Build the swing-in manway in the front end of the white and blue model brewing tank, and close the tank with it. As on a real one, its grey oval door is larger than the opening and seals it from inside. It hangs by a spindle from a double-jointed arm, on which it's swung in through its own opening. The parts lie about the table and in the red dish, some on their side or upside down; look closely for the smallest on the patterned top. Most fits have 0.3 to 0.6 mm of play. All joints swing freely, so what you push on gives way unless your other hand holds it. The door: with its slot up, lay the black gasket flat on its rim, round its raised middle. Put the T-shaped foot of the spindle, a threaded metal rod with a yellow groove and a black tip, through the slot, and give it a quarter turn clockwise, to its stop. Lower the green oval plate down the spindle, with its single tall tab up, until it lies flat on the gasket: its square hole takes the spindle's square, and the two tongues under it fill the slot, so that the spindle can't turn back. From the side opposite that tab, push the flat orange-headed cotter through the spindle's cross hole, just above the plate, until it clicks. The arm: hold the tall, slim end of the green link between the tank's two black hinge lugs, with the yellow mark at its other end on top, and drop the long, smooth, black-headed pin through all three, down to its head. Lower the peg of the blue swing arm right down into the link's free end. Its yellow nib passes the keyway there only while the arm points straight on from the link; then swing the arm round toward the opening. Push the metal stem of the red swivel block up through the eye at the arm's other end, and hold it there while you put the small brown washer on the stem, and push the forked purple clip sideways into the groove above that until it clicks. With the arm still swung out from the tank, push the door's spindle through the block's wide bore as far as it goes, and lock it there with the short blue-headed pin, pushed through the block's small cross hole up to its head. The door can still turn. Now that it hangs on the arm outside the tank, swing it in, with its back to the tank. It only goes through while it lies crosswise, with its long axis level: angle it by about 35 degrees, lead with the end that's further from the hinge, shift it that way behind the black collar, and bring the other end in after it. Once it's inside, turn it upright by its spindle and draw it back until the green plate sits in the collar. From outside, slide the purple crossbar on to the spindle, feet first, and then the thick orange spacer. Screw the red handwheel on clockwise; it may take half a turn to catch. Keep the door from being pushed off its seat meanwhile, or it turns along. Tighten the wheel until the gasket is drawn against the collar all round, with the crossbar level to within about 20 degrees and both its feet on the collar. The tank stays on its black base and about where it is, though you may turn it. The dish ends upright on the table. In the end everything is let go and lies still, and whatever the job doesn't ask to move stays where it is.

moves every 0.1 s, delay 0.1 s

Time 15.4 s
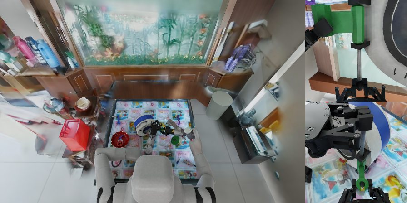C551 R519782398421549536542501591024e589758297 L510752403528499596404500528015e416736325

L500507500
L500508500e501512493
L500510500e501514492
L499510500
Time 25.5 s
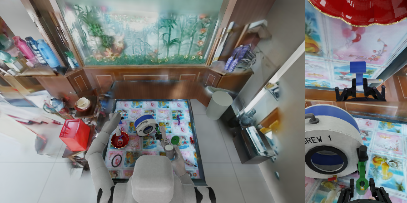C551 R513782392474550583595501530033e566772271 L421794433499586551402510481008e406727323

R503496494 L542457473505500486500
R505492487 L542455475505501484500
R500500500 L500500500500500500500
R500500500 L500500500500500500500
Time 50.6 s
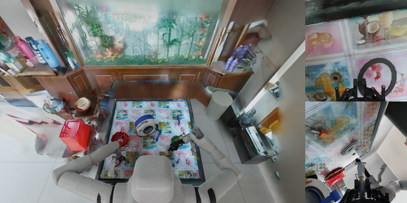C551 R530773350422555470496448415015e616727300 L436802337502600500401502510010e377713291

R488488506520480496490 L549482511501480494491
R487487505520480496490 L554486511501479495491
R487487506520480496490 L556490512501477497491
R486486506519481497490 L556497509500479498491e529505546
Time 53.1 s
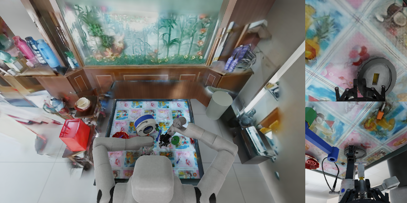C551 R516761356456586476559508420015e605697321 L491806346500600501427500432010e418714333

hold
Le502496501
Le502496501
hold
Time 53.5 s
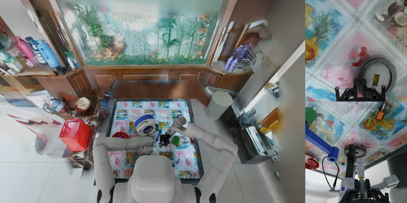C551 R516761356456586476559508420015e605697321 L490807346499600501427500432010e418713334

hold
hold
L501499500500501500514
L501499500500500500506
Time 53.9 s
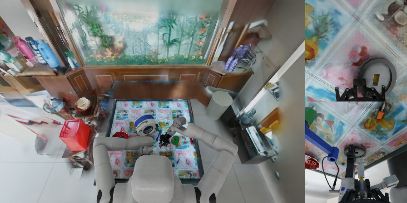C551 R516761356456586476559508420015e605697321 L490806346499600501427500432010e419713334

hold
Le502493502
Le502493502
L499499501
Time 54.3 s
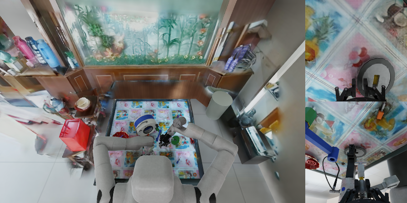C551 R516761356456586476559508420015e605697321 L491806346500600501427500432016e419712334

hold
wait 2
L499492500
L499484500
L485480501499499498500
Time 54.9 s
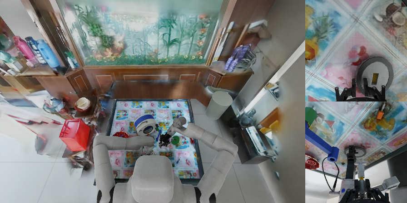C551 R516761356456586476559508420015e605696321 L490804346499600501427500432016e418709334

Re498483500 L471479500499498497500e470475486
R488512494e491482505 L455479501498496497523e459472476
R479522491 L446477502499495498523
R469532481500498498490 L445478501499494498515
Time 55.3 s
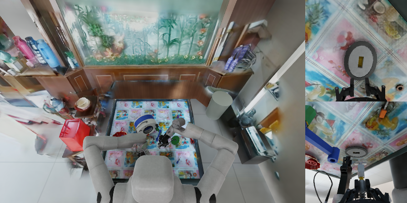C551 R512764355455586476558508419015e603693323 L478796346503600498429501430029e406701327

R463539478 L448479499498495497500
R464539476e469502518 L453482500498495497500
R467536477e468498517 L457484500499495497500
R474530483500497498490 L463486500499497498500e479489467
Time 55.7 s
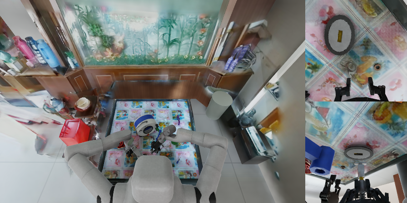C551 R498778348456586476559508420015e594696329 L458788346507600495433501425038e389697313

R475526485 L467487500499497498500e484489472
R479523487 L472489502500497499500
R483519488e476495508 L476491501500497499500
R489514492e478487506 L484494501
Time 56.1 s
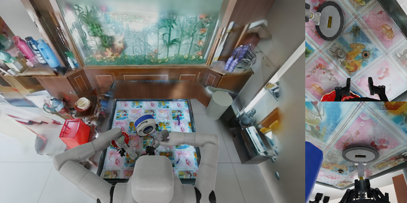C551 R488788343457587475561507421015e584697334 L446784346509599494436501423038e382694302

R494509498 L488496501499498499500
R497504501 L493498501e500492497
L497499501e501492499
L498499501
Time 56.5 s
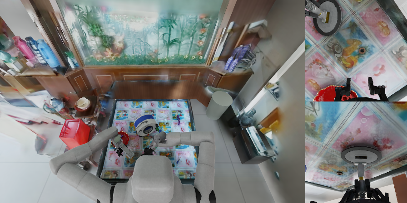C551 R485791341458587475561507421015e579695335 L442783346511599493438501422038e381694299

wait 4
R500502499
R500505499500499500490
R500507499
R500508499499499500490e490492502
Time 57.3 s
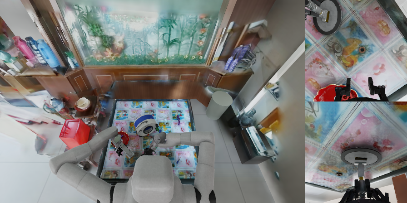C551 R485792341458587474561507421015e578695335 L441782346511599493438501422038e381693299

R500507499e489489502
R502505503
R500504503
R500505501
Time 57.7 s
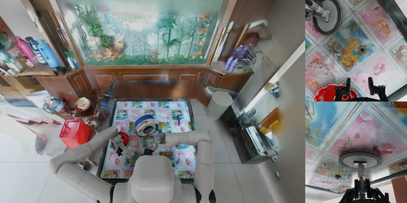C551 R485795341458587473562506422015e575694336 L441782346511599493438501422038e381693299

R500506500e493495501
R500506500e492493501
R501502501
R500500500
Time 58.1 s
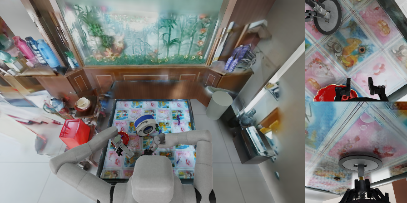C551 R485797341457586473562506422015e573693337 L441782346511599493438501422038e381693299

hold
R500499500
hold
hold
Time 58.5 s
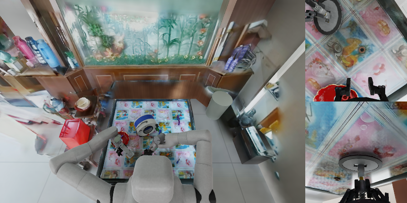C551 R485797341458587473562506422015e573692336 L441782346511599493438501422038e381693299

R508500503497506498490
R516501506493512495490
R513501506495516496490
R505500504499519499490
R503500500500519500490
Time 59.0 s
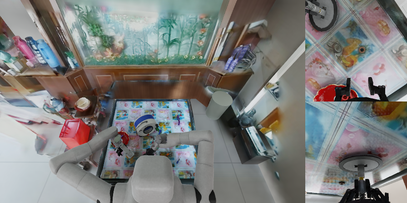C551 R489797342456587476547499412015e577693336 L441782346511599493438501422038e381693299

R503500499500519500490
R502500499500519500490
R502500499499519500490
R501500499499519500490
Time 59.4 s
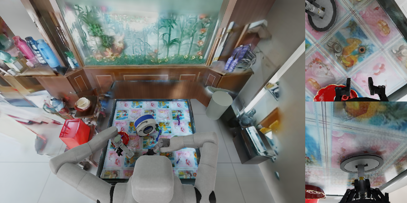C551 R489797343452587490520500402015e584694334 L441782346511599493438501422038e381693299

R501500499500519501490
R501500498500519501490
R501500497499519500490
R501500498499518500490
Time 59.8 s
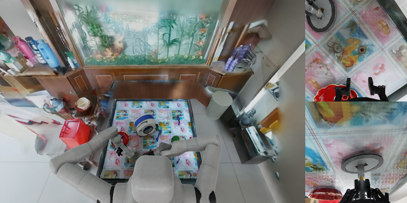C551 R490797344451587505491500400015e589699332 L441782346511599493438501422038e381693299

R500500499499518501490
R500500499499519501490
R500500499499519501490
R500500499499519501490
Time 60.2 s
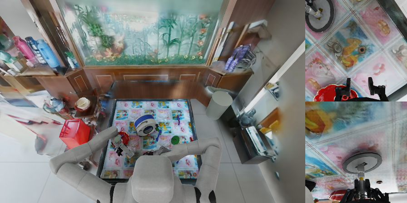C551 R490797344454587518464500407015e591705330 L441782346511599493438501422038e381693299

R500501500499519500490
R498501499499518500490e497523498
R497500499500518501490e495524498
R497501497499519502490
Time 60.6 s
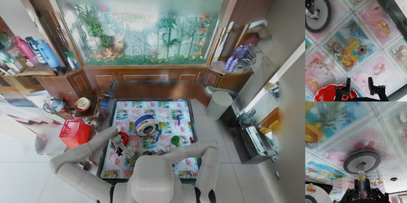C551 R491797346461587531439501421015e590713330 L441782346511599493438501422038e381693299

R497501497499518501490
R497500500499518501490
R497500502499518501490
R498500506500519500490
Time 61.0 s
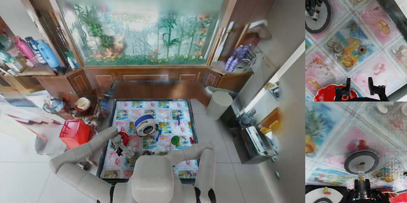C551 R491797346471587541419500441015e586720330 L441782346511599493438501422038e381693299

R498500508500519500490
R497500508499517501490e480500506
R497501507499514501490e481492508
R499500508501511500490
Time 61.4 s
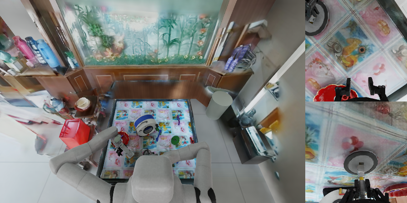C551 R491797349482587546406499465014e579723331 L441782346511599493438501422038e381693299

R500500508501510499490
R500500507500510500490e485489507
R499500507500511501490e483485508
R500500508501508499490
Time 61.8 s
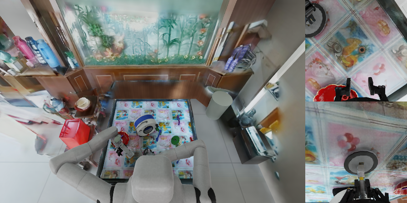C551 R491797352489587549402499481014e574721334 L441782346511599493438501422038e381693299

R500500505501504499490
R500500502e497495502
Re499495502
hold
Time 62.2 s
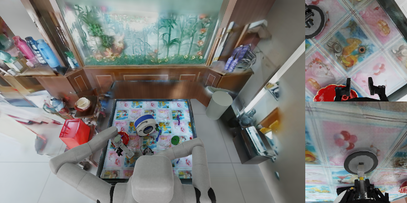C551 R491797353493586550401500486014e570718335 L441782346511599493438501422038e381693299

hold
hold
R500499500500500500517
R500498499500500500517
R500498500500500500514e497488503
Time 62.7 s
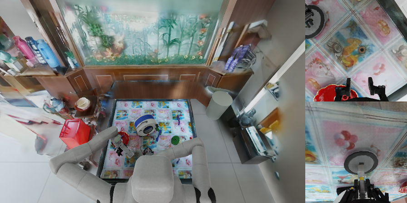C551 R491797353493586550401500486021e570717335 L441782346511599493438501422038e381693299

Re497488503
R500493495
R502491485
R506479484e500474504 Le502491501
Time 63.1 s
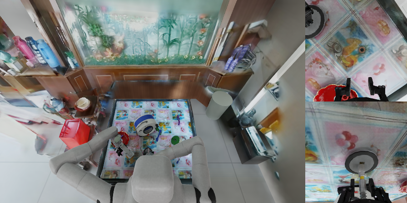C551 R491796352493587550401500487030e570713336 L441782346511599493438501422038e381693299

R510467488e504461505 Le503490502
R520454499502499500507
R530450502502499500507
R544470515502499501505
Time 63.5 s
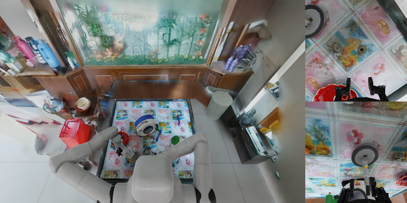C551 R497783346493587548401500486034e575702336 L441782346510599493438501422038e381691299

R554492526
R563508529500501499500e560475472
R562511529e554477468
R563509532501501499500
